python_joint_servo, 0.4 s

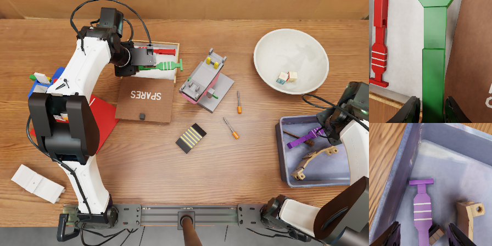R joints -28 84 53 -37 17 40, 264 -446 114, 18 -43 -88, -94 -34 -3, 42. L joints -4 122 101 -52 11 80, 477 182 109, 27 -22 -94, -96 -9 -25, 20. Camera 55 23 816, 30 -1 -95, 0 -100 1
right.servo_j([-0.487, 1.470, 0.920, -0.653, 0.291, 0.695])
right.gripper.move(0.042)
left.servo_j([-0.072, 2.133, 1.770, -0.915, 0.188, 1.402])
left.gripper.move(0.020)

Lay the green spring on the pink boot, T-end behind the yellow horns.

left.servo_j([-0.175, 1.914, 1.590, -0.839, 0.091, 1.057])
left.gripper.move(0.000)
